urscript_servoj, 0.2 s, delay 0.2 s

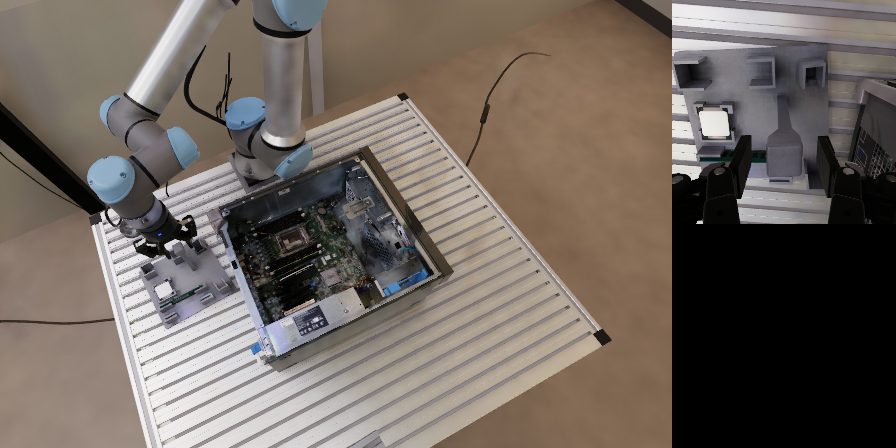R joints 18 -100 129 -120 -90 -75, 246 -303 134, 0 0 -100, -4 100 -1, 52. Camera 769 -145 997, -41 22 -89, 48 88 0
servoj([0.3161, -1.7382, 2.2581, -2.0882, -1.5682, -1.3173])
rq_move(102)

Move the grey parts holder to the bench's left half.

servoj([0.3162, -1.7252, 2.2668, -2.1063, -1.5685, -1.3198])
